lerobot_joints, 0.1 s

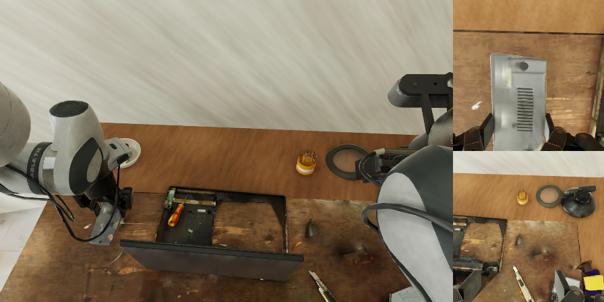R joints -2 -64 -8 -162 -5 127 -5, 352 -285 415, 49 -1 -87, -1 -100 1, 89. L joints 18 20 -12 -135 9 153 -1, 509 274 63, 0 0 -100, -2 -100 0, 63. Camera 3 -26 839, 69 0 -73, 1 -100 1
{"right_j1.pos": -1.9, "right_j2.pos": -63.8, "right_j3.pos": -8.3, "right_j4.pos": -161.8, "right_j5.pos": -5.4, "right_j6.pos": 127.1, "right_j7.pos": -5.5, "right_grip.pos": 100, "left_j1.pos": 17.6, "left_j2.pos": 19.5, "left_j3.pos": -11.6, "left_j4.pos": -134.7, "left_j5.pos": 9.4, "left_j6.pos": 153.0, "left_j7.pos": -1.4, "left_grip.pos": 71}

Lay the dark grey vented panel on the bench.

{"right_j1.pos": -1.9, "right_j2.pos": -63.8, "right_j3.pos": -8.3, "right_j4.pos": -161.8, "right_j5.pos": -5.4, "right_j6.pos": 127.1, "right_j7.pos": -5.5, "right_grip.pos": 100, "left_j1.pos": 18.6, "left_j2.pos": 20.1, "left_j3.pos": -11.1, "left_j4.pos": -134.8, "left_j5.pos": 9.5, "left_j6.pos": 154.0, "left_j7.pos": 0.2, "left_grip.pos": 25}
